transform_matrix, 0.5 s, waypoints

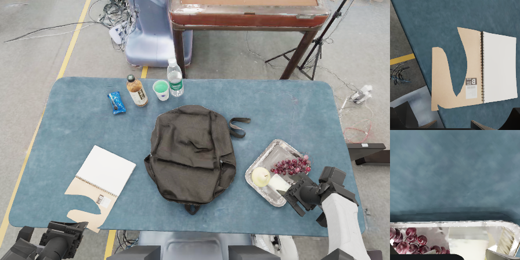R 324 -364 42, 18 11 -98, -67 74 -3, 74. L 165 372 102, 52 20 -83, 82 -38 42, 49. Camera 200 -17 885, 39 1 -92, -1 -100 -1
right matrix: -0.720 -0.671 0.177 0.324 -0.662 0.740 0.114 -0.364 -0.208 -0.035 -0.978 0.042; gripper: 0.074
left matrix: 0.233 0.825 0.515 0.165 0.903 -0.380 0.200 0.372 0.361 0.419 -0.833 0.102; gripper: 0.049

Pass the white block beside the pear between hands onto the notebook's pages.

right matrix: -0.743 -0.656 0.131 0.316 -0.641 0.755 0.143 -0.357 -0.192 0.022 -0.981 0.019
left matrix: 0.233 0.824 0.516 0.165 0.903 -0.381 0.201 0.372 0.362 0.419 -0.833 0.102; gripper: 0.050
